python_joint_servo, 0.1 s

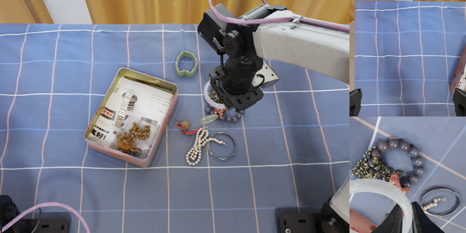R joints 35 103 72 -58 0 95, 266 -126 73, 1 1 -100, -87 -50 -2, 9. L joints 13 75 92 -79 7 12, 277 357 305, 48 0 -88, -1 -100 0, 90. Camera -87 1 718, 45 -1 -89, -2 -100 0
right.servo_j([0.607, 1.800, 1.248, -1.005, -0.002, 1.653])
right.gripper.move(0.009)
left.servo_j([0.234, 1.306, 1.599, -1.380, 0.114, 0.213])
left.gripper.move(0.090)

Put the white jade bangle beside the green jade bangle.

right.servo_j([0.526, 1.942, 1.403, -1.041, 0.003, 1.440])
right.gripper.move(0.000)
